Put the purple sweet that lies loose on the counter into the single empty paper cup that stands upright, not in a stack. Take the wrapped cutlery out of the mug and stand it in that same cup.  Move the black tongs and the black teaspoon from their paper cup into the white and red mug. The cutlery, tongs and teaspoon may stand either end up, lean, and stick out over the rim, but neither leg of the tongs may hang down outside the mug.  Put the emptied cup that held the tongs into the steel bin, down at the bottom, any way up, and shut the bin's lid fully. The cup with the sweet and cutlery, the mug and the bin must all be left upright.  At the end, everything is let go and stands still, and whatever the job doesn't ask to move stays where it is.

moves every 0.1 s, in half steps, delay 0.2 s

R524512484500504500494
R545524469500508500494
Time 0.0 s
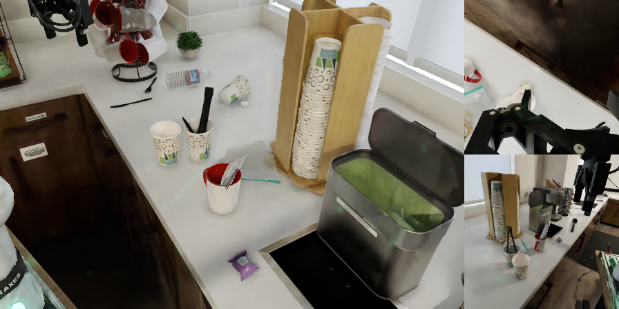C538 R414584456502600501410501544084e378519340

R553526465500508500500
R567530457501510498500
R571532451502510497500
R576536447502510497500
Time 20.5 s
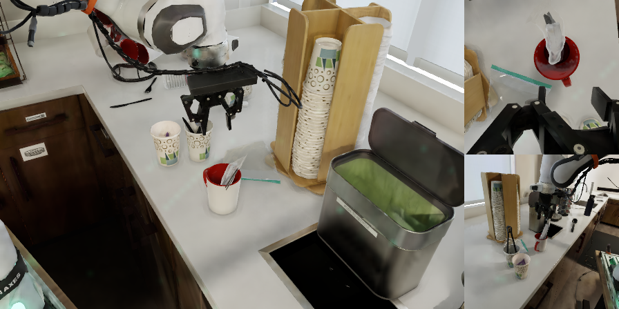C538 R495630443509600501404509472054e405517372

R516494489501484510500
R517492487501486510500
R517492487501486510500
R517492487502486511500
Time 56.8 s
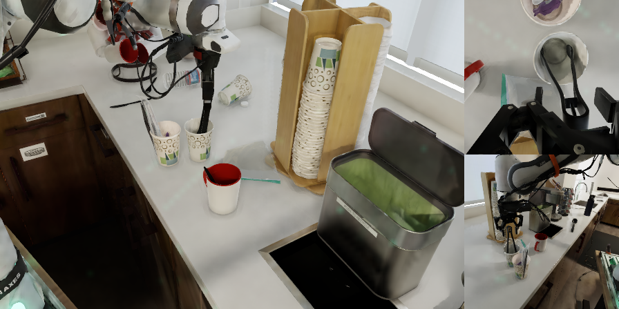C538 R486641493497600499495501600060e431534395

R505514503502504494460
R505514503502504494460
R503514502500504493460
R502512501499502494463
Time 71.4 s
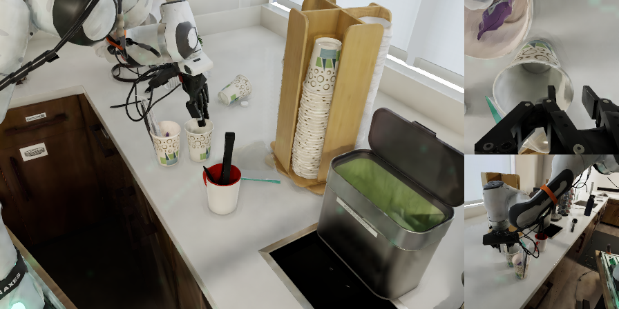C538 R483662502520598492522503598033e432543407

R501504503505502496500
R501504503505502496467
R501504503505502496467
R497504501505502496470
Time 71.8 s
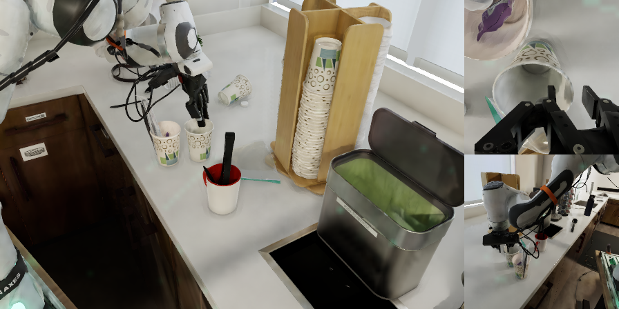C538 R483662502521598492522503598031e432543407

R497504498504502498480
R497502498503502499489
R498500496502502501494
R498500496500500500494
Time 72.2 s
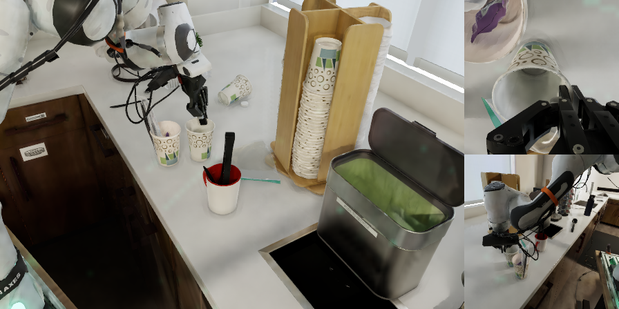C538 R483663503522597494523501597005e432543407

R497500498500500500494
hold
hold
hold
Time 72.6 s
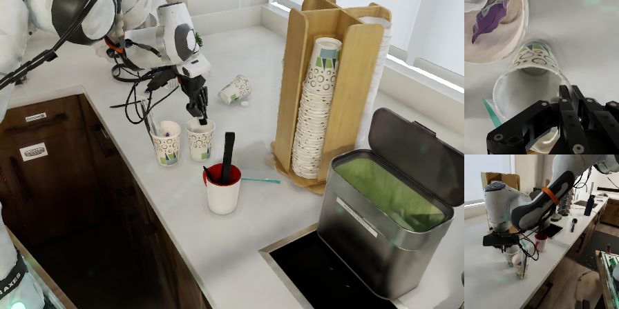C538 R483663503522597494523500597005e432543407

hold
R502460497
R504420493
R519386477499496502495
R528366459498490503496
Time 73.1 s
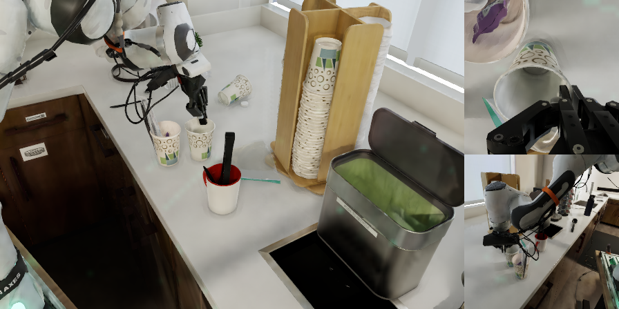C538 R483661503523597495523500597005e431542406

R543360435497484505496
R555362417496480507496
R560368405496478507496
R558372404496478507496
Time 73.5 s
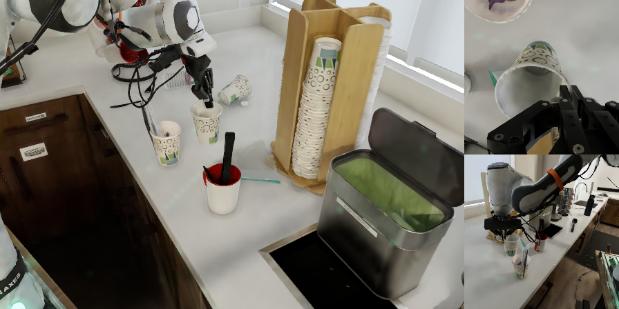C538 R488647501524597497521498598004e429536401

R555376405496476507496
R552376410496476507496
R551378412496474507496
R553378413496474507496
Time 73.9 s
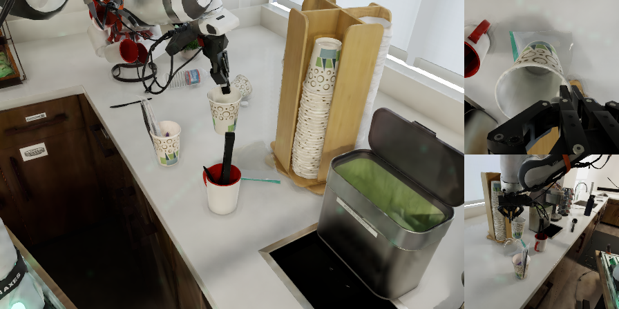C538 R501626486524597499511499599004e425528389

R550388418497474508496
R550398425497476508496
R557404425497476508496
R564408422497474508496
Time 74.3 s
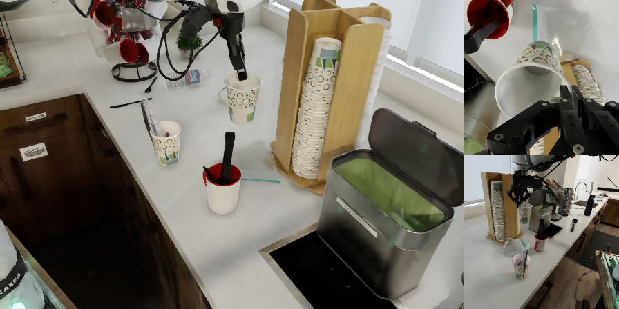C538 R511609473524597500501500600004e420523382

R563422426498476506496
R560432431500476507496
R555442440500478507496
R552450443500478507496
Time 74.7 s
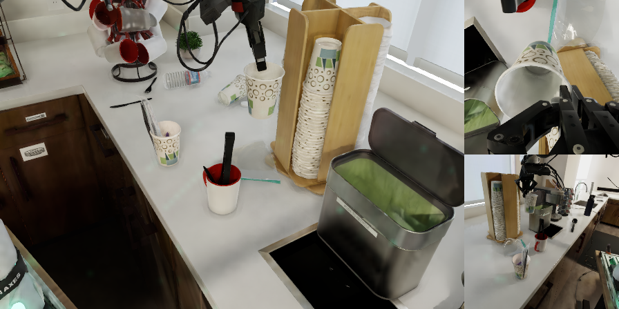C538 R522597461524597502492501600004e419522377

R552456443500478507496
R553460442500478507496
R557466439500478507496
R560470439500478507496
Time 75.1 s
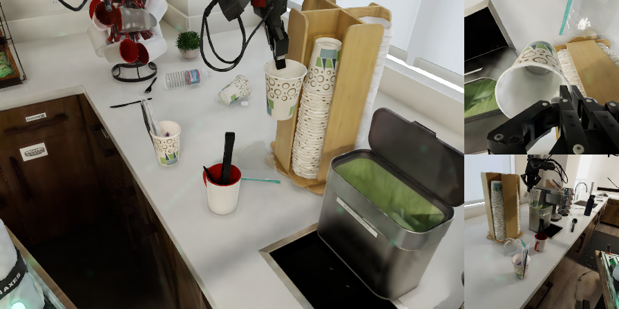C538 R531592450524597503484501599004e420521375

R561476441500478507496
R564484443501478506496
R567490446501478506496
R567494446503478507496
